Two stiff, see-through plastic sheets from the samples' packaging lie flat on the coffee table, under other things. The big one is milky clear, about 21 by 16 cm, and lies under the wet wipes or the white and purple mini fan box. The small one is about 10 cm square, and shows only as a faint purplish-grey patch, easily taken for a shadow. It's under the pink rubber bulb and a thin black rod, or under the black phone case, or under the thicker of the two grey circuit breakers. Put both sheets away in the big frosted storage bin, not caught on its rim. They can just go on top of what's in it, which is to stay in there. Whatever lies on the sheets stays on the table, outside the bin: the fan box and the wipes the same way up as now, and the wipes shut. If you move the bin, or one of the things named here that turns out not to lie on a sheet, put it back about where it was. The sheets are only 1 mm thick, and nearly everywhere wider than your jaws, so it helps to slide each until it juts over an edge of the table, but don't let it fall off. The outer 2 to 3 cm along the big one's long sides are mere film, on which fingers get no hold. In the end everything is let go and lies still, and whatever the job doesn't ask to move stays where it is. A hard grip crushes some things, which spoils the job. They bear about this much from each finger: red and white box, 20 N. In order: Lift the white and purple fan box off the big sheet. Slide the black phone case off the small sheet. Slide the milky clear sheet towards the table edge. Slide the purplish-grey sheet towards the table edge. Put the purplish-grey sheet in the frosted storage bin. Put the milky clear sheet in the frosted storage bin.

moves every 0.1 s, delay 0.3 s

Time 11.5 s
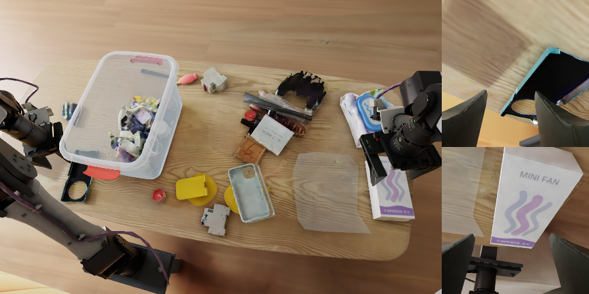C565 R583664301499600497597502523086 L357673321496600502592503539058

R460500532501438506500 L472500516504448509512
R462505530501442506500 L479511509503461507507
R464510527500446506500 L484520504502474505500
R473520520500460505500 L488519500501485503500
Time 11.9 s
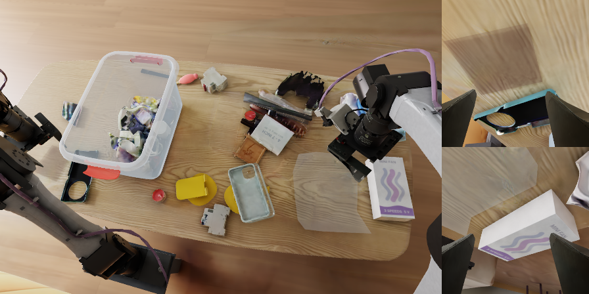C565 R570666308499600492567507574086 L350672326487599501559507580083

R480528514500472504500 L493518495499491501500
R487531509500484503500 L495512493499494500500
R490534499498491502500 L495506493499495501500
R491530495497494502500 L495506493499495501500
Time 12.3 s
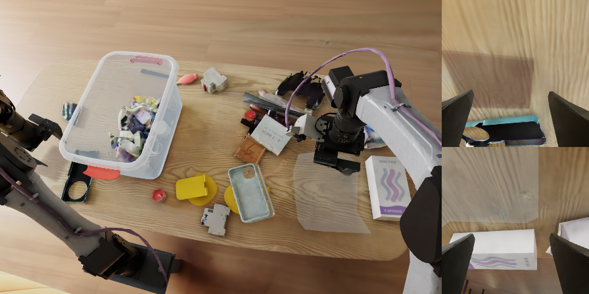C565 R562670314499600491525509596086 L347678329483599500538507592086

R491523494497496502500 L495506493499495501500
R490513496498496502500 L495506493499496501500
R490508497498497502500 L495506493499496501500
R490506497498497502500 L495505493499496501500
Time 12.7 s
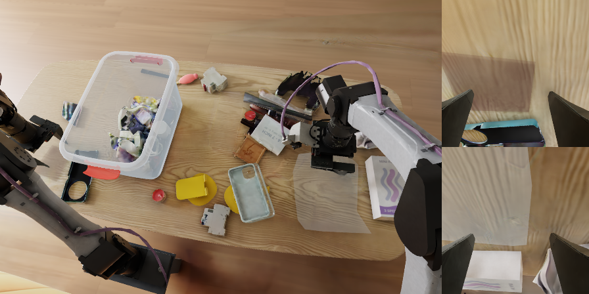C565 R561679316499600492517508598086 L347679329483599500537507593086

R490506497498498502500 L495506493498496500500
R490505497498498502500 L495506493498496500500
R490505497499498502500 L495506494499496501500
R491504498 L495505494499496501500
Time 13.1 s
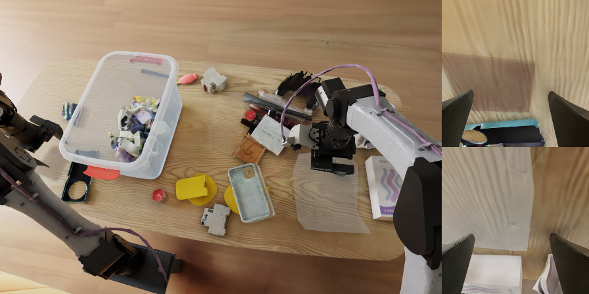C565 R561681315499600491516509598086 L347679329483599500537506593086

R493503498 L495506493498496500500
R494503498 L495506493498496500500
R495503498 L495505494499496501500
R495503498 L495505494499496501500
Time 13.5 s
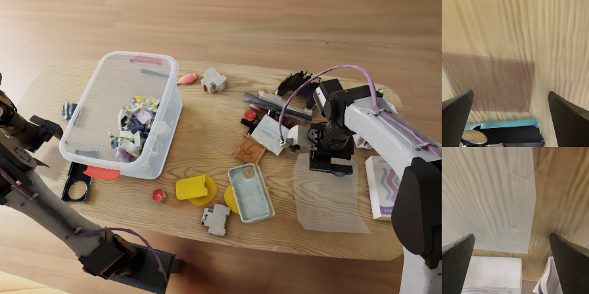C565 R560681315499600491515509598086 L347679329483599500537506593086

R495503492 L494505488498496500500
R495502487 L493503483498496500500
R495501480 L491502476498496501500
R494499475497500502500 L489500470498496501500
R493498467496500502500 L485499461496497501500
R493498463497501502500 L483499456495498502500
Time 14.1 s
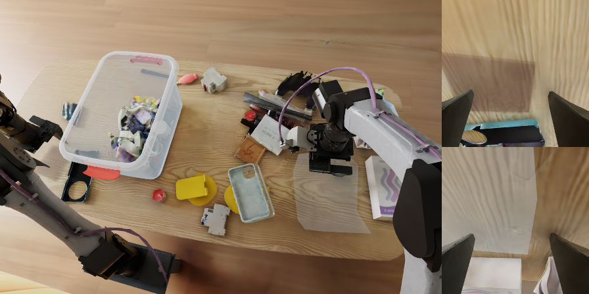C565 R560681315500600494514506599086 L348679328484599502537504593087

R493498457497502502500 L482498455495499502500
R493497453497503501500 L482499455495500503500
R493496451497504501500 L481501455495500503500
R493497452498504501500 L482500454494501503500
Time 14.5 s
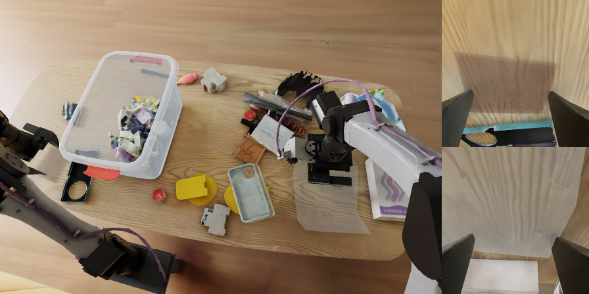C565 R558681307499600493511507599087 L345679322485599503534502594087

R494497455498505500500 L483499455494501502500
R495498459498505500500 L485497458493501502500
R497500467499505500500 L488497464493501502500
R499499472499505500500 L490497469494501503500
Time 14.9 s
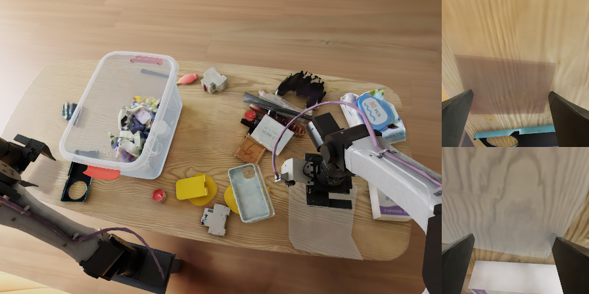C565 R554681291498600491509509599087 L341679311485599504533501594087

R500498475498505500500 L491497472494500503500
R500497477498505500500 L491497474494500503500
R500498480499505500500 L492498476495500503500
R500500483499504500500 L492497477495500503500
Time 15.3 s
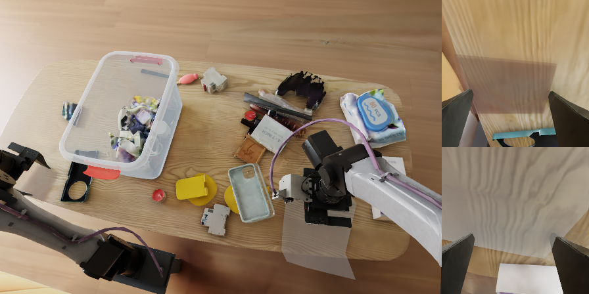C565 R552681284498600492509508599087 L339679307485599503534502594087

R501499485499504500500 L493497478494499502500
R501498484499504500500 L494497480494499502500
R501498483498504501500 L494496482495499502500
R500498484498504501500 L494496482495499502500
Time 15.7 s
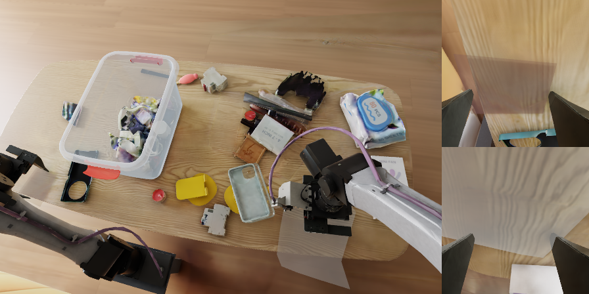C565 R552681279499600492510508599087 L338679305485599504534502594087

R501498488499504500500 L494496482495499502500
R501498491499504500500 L494496482495499502500
R502497493499504500500 L494496482495499502500
R502497493499503500500 L494496482495499502500
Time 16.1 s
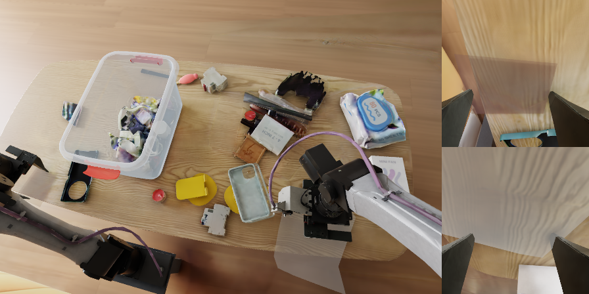C565 R551681277498600491510509599087 L338679304485599504535502594087

R500500500500500500500 L500500500500500500500
hold
hold
L499500498
L499500497
L499500498
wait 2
L499500496
L497501493
L496501490
L495502488
L495502486
L495502485
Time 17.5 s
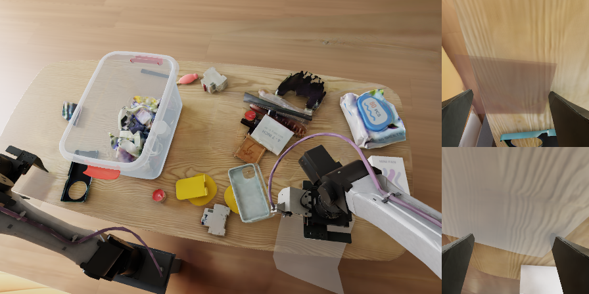C565 R551681276498600491511509599087 L338679304485599504535501594087

L494502482
L494501482497500502500
L494500483496500502500
L495499484495500502500
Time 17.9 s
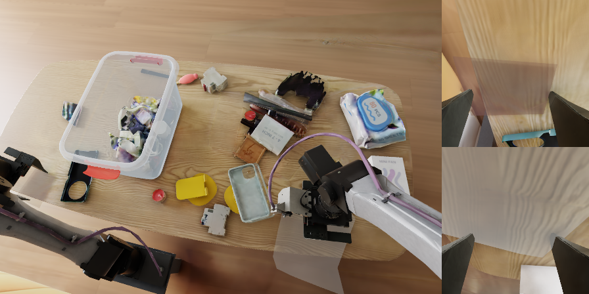C565 R551681276498600491511509599087 L337680304487599507535498594087

L495499484495500502500
L495499485495500502500
L500500500500500500500
hold
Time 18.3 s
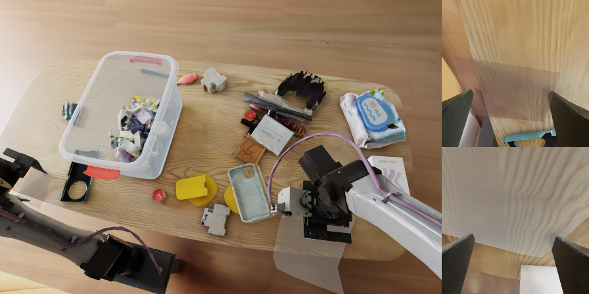C565 R551681276498600491511509599087 L337680303487599508535497594087

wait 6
L499499498497500502500
L499498497493499503500
L499497495489499505500
L497495492486498507500
L494496489488498506500
L493496486490498505500
L492497485493498504500
L493497486493499503500
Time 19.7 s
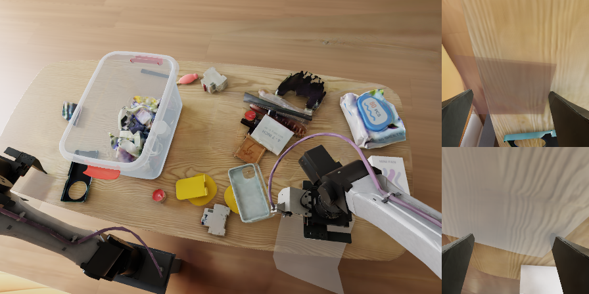C565 R551681276498600491511509599087 L337679303484599502535504594087

L493497484493499503500
L491497481494499503500
L491497479494499503500
L492497479494499503500
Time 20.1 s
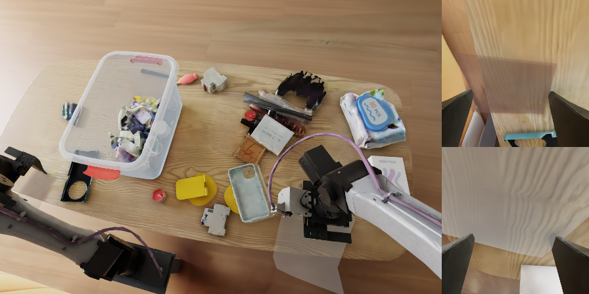C565 R551681276498600491511509599087 L337679303483599501535505594087

L494497482494499502500
L496496486495500502500
L496496487495500502500
L496496487495500502500
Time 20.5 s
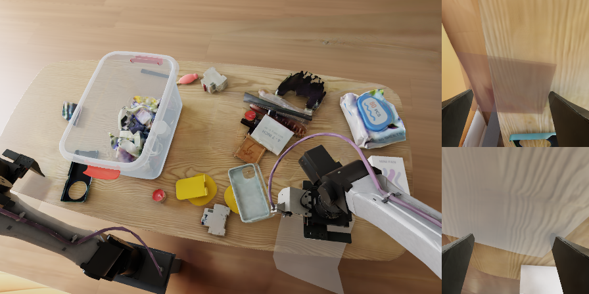C565 R551681276498600491511509599087 L336679301483598499534507594087

L500500500500500500500
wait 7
R501495505 L501494502
R502490510 L503488505
R503474514 L500473504
R502459523504500500500 L494458504503499502500
R510442534508505502500 L486454500519494505495
R519430540511510502500 L485456493533489506495
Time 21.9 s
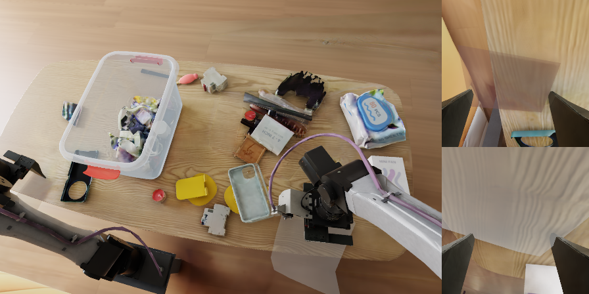C565 R551680273499599486510514599087 L338678299486599496534508594087

R538435549516523504500 L489464485545484504488
R552445555519532505500 L496473484551484500490
R564454553518540504500 L504483492554486498487
R567458549516543503500 L508486497557488496492
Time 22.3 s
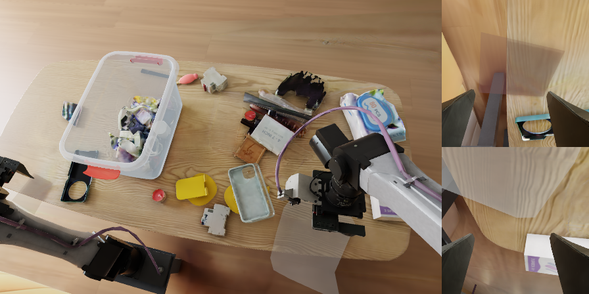C565 R556662280495599485521515597087 L334669292481597515521490597079

R565463546514542503500 L508481499558488497488
R563468543511542504500 L506475498559488498492
R549474534509533502500 L506472498558489499486
R537479526508525501500 L507472498557490499490
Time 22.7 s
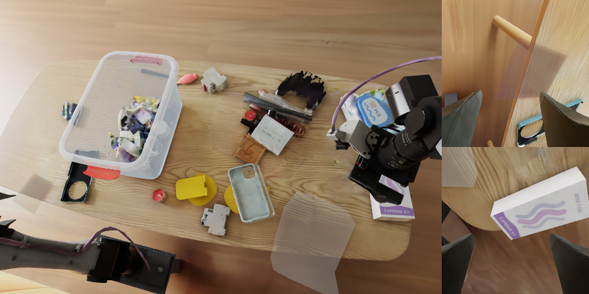C565 R575651294487599503556505582087 L333672283474583550503449586065

R521484516506515499500 L510481500550494496493
R513488511505508499500 L517493502544497489500
R511490508504505498500 L518510505532501487500
R512490508504504497500 L517523506523503486500
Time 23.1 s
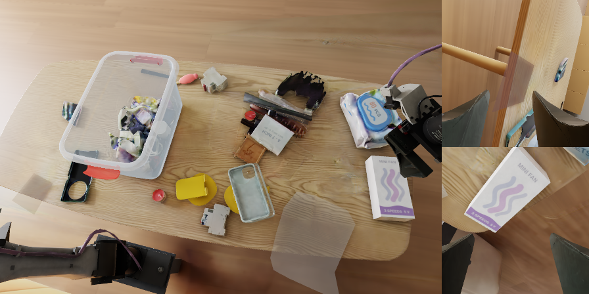C565 R589645304485598513580504560087 L329672278455545577499413550049

R512490508504504496500 L513524506515504490500
R512490508504503496500 L510519504510504493500
R511493506503503496500 L507505503507504497500
R509496503501502497500 L504496502505504500500
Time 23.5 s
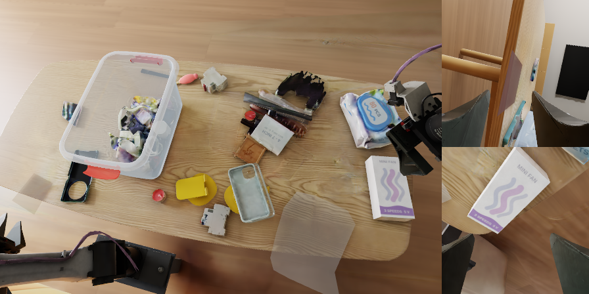C565 R590644304484598514582505557087 L332681278453525585491403523048

R506498502 L502492501504503501500
R504500501 L502492501504503502500
L502492501504503502500
L503493501504504501500
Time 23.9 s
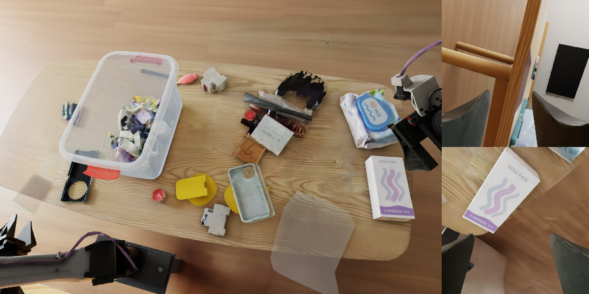C565 R592642306486598517583502555087 L333684279454524586487403520048

L503495501503503500500
L502496501502502500500
L500497501
L499498500
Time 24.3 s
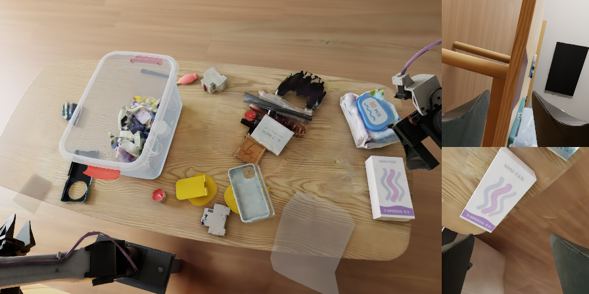C565 R592642306488598517584501555087 L333683279455522587488402518048

L498499500
L498499500
L498499500
L498500499
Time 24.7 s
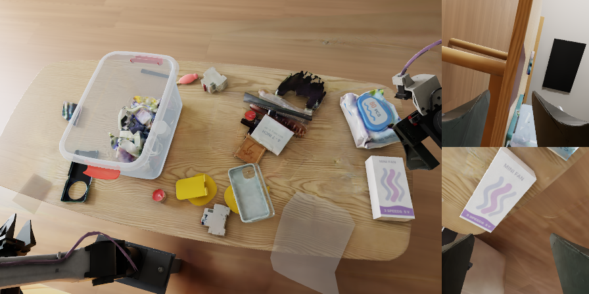C565 R593642306488598517584501555087 L334682279457521588488402517048

L498500499
L498500499
L498500500
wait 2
L500500507
L502500514
L505501525
L511505535500500495500
L512507535501499492500
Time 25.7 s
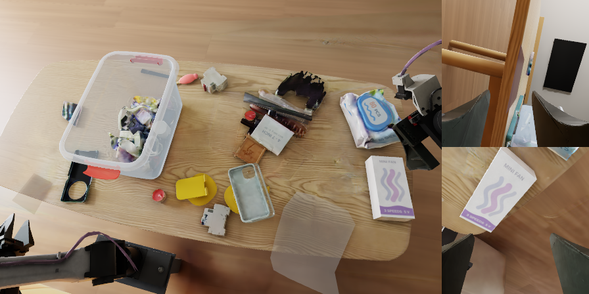C565 R593642306488598517584501555087 L332681279455519587493402517048

L510508529501498492500
L507508517500497492500
L506508509500497493500
L505507504500497495460
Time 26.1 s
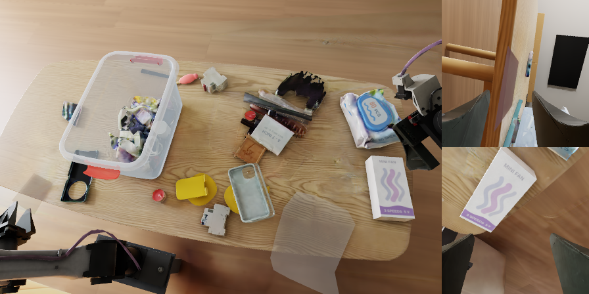C565 R593642306488598517584501555087 L334680290457518589495402517048

L506506503500498496460
L506506503499499496471
L506506504499499496493
L505505503
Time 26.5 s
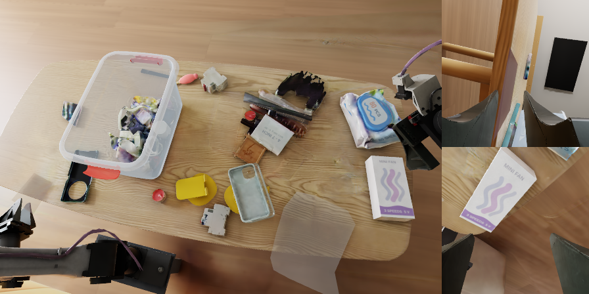C565 R593642306488598517584501555087 L334681291456518588492402517007

L505505503
L504504502
L503504502
L502503501
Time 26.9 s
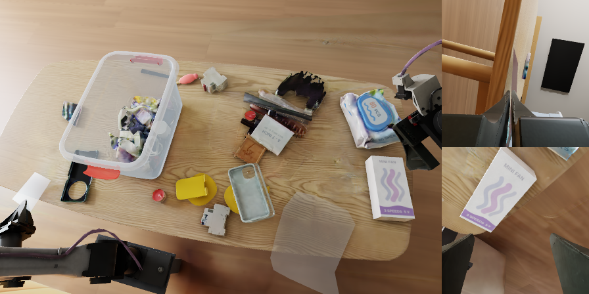C565 R593642306488598517584501555087 L335681291456519588488402515001

L502494501
L502485500
L501466500498500503499
L498449498498500506500
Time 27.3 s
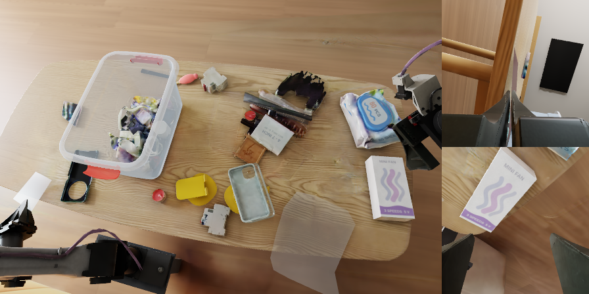C565 R593642306488598517584501555087 L335681291457519588487402515001

L502431499498500508500
L508421500499501510500
L517416503499501510500
L523416507499501509500
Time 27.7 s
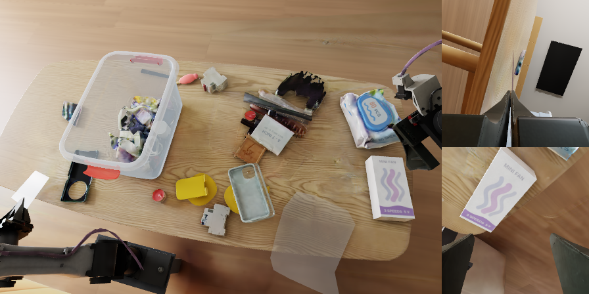C565 R593642306488598517584501555087 L337673291457524587480403517000

L532420514496501510500
L537423518494501512500
L541428524490501515500
L542431527488501518500
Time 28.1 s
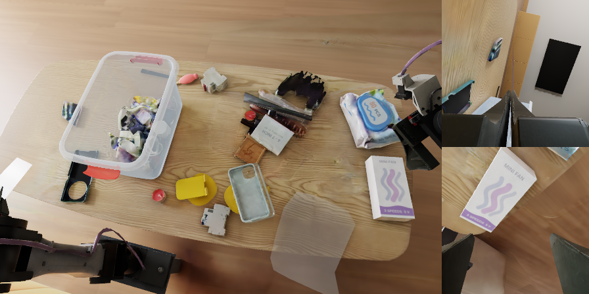C565 R592642306488598517584501555087 L346646294458525587481404519000

L546440530487500520500
L548448531486498520500
L551460532485496518500
L549467532485494518500
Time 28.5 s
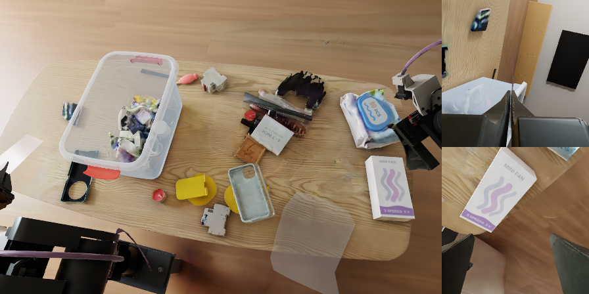C565 R592642306487598517584501555087 L366628305462533586490406531000

L546475531486491517500
L543480530487487516500
L539481529489484516500
L535478530491482516500
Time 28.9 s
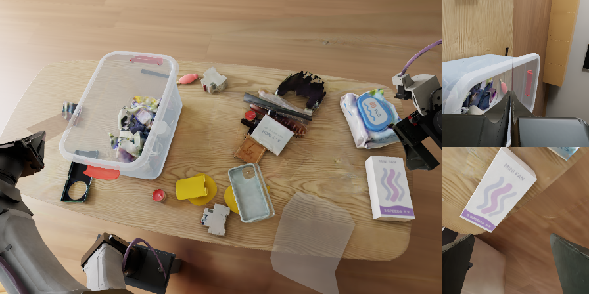C565 R592642306487598517584501555087 L389622317467543584507412547000

L531480532492481515500
L532477533494482514500
L520474527500484511500
L511471522506486507500
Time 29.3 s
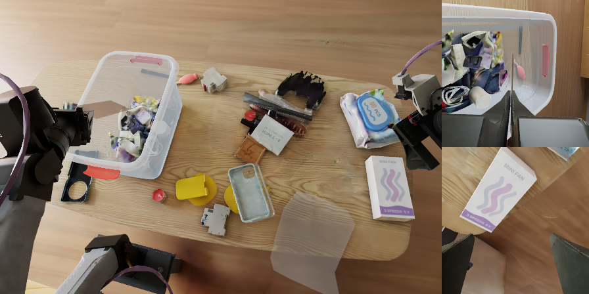C565 R592642306487598517584501555087 L416623330463556574524429566000

L498471512509488504500
L495474507509491501500
L492479503508493500500
L494480503507495500500
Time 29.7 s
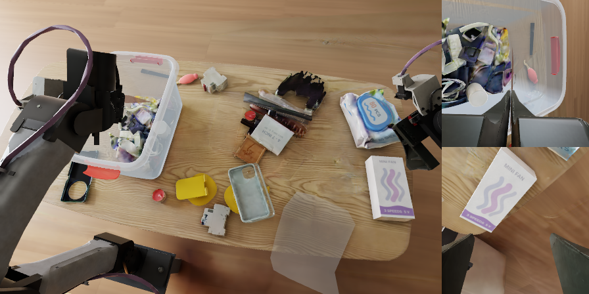C565 R592642306487598517584501555087 L425622337451557566526438574000

L496482503506497499500
L497482503506497499500
L497486502505498499500
L497491500503499500500
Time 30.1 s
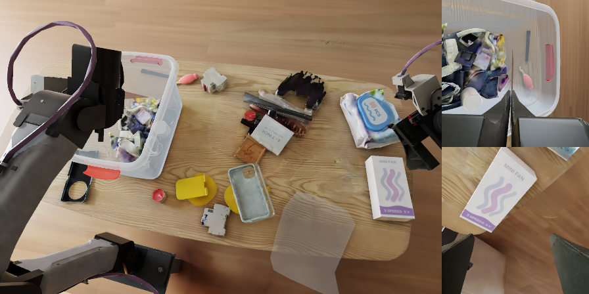C565 R592642306487598517584501555087 L424621338448555565524436573000

L498495499
L499496499
L499496499
L499496500
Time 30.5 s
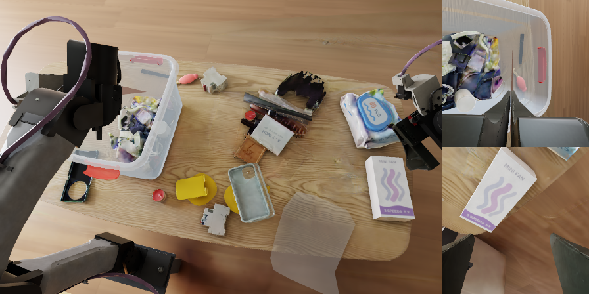C565 R592642306487598517584501555087 L423618338447553566523434572000

L499498500
hold
hold
hold
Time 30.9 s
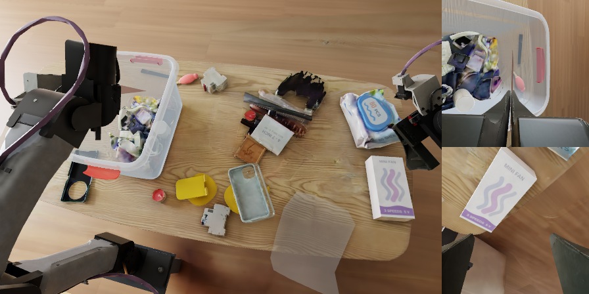C565 R592642306487598517584501555087 L423617338447553566523433571000

hold
hold
L500510500
L500519501
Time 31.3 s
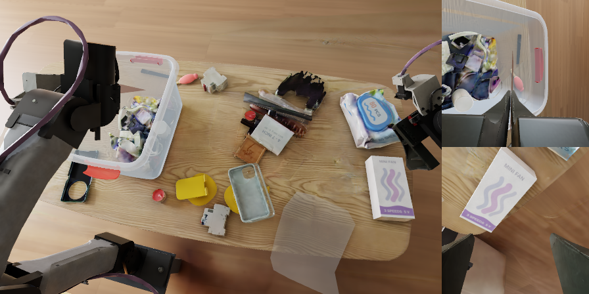C565 R592642306487598517584501555087 L423617338447552567522433570000

L499544499
L497565498495500501500
L496578497493500502500
L494579496493500501500
L494568495493500501500
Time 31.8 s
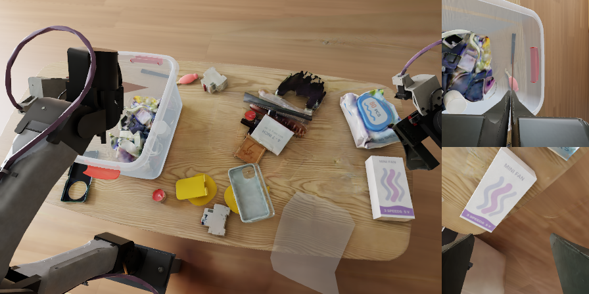C565 R592642306487598517584501555087 L424624340448550570522429567000

L495561495492500501500
L497550496493501501500
L497545495493501501500
L497534494493501501500
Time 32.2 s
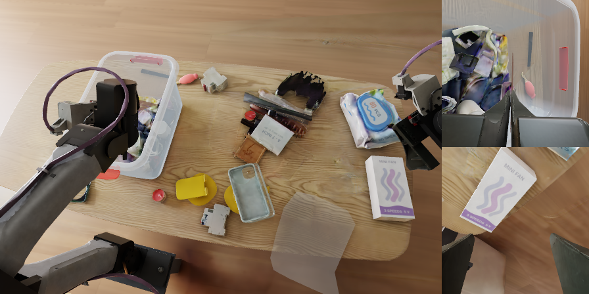C565 R592642306487598517584501555087 L423641341447549569521429567000

L498526493493501501500
L498520494494501500500
L498519494494500500500
L498519494494500500540
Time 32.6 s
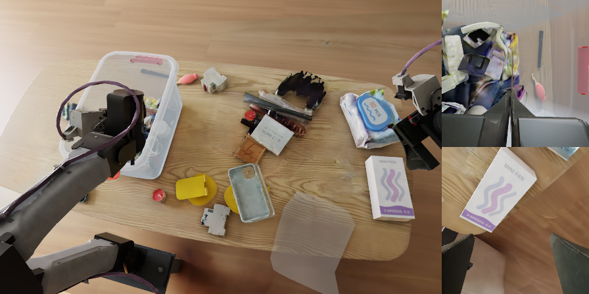C565 R592642306487598517584501555087 L423649341447550569522430568000

L499518494494500500540
L499516495495500500534
L499510497497500500509
L499506498498500500505
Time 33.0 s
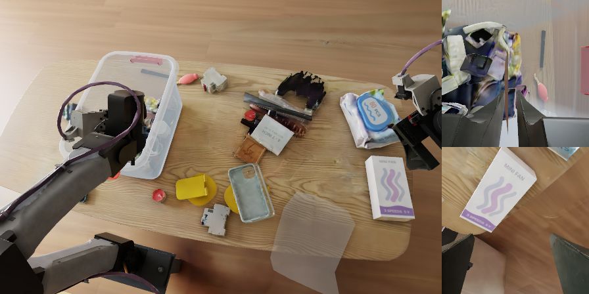C565 R592642306487598517584501555087 L422650341447551568522431569026

L500502499
hold
hold
hold
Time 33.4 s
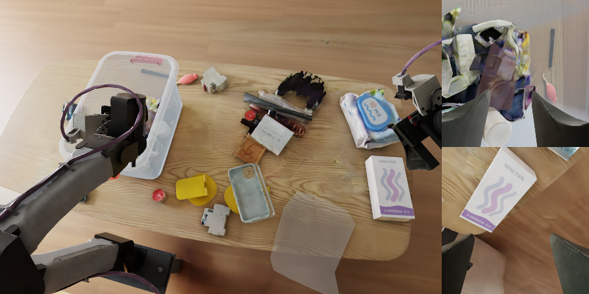C565 R592642306487598517584501555087 L422653340447553567522433571047

hold
L501501498497500497500
L503503497493500493500
L507502498488500487500
L512496502486499481500
L516492504485499477500
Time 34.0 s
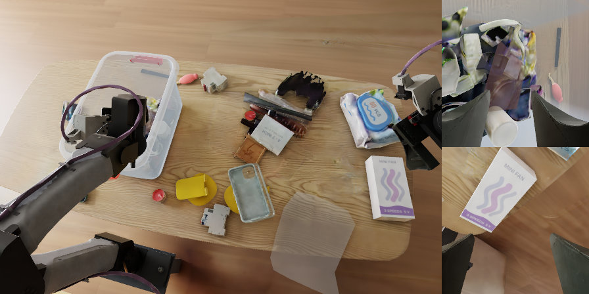C565 R592642306487598517584501555087 L421657336447559562522440577047

L519491504485499475500
L519472505496500483500
L518454506507501493500
L516430505517501503500
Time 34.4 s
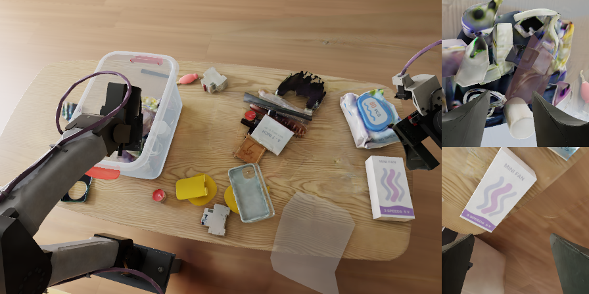C565 R592642306487598517584501555087 L423658332457580542511459591047

L514412503524501509500
L514406502527507516500
L514409499526512521500
L521431495519525527500
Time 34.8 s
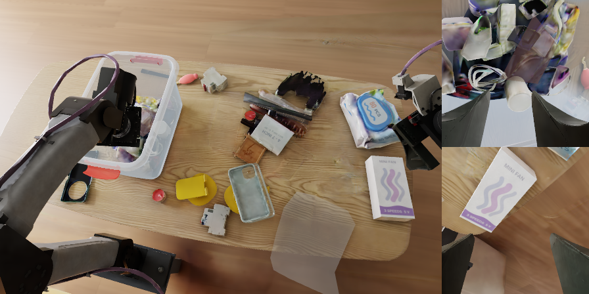C565 R592642306487598517584501555087 L427648330461582543511458590047

L527449492512537533500
L533466489505547538500
L534484483499552544500
L537493482496555547500
